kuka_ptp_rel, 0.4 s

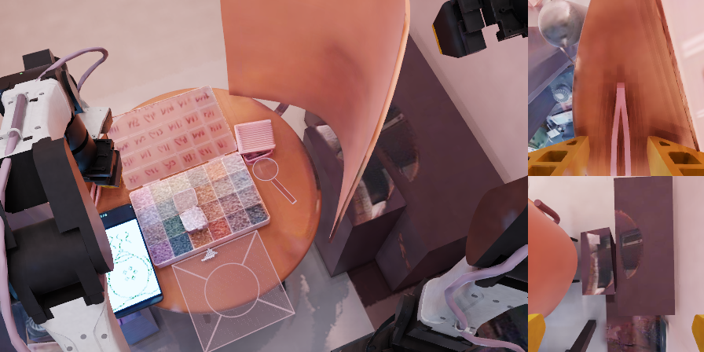R joints -41 91 109 -88 -17 -35, 275 -353 301, 45 1 -89, -3 -100 -3, 94. L joints -3 128 97 -59 0 21, 422 161 12, -1 0 -100, -39 -92 0, 37. Camera -24 55 785, 41 -17 -90, -39 -92 0

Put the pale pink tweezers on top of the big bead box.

L: PTP_REL {A1 0.00, A2 -0.47, A3 0.41, A4 -0.25, A5 0.06, A6 0.00}
L: GRIP(1.1)
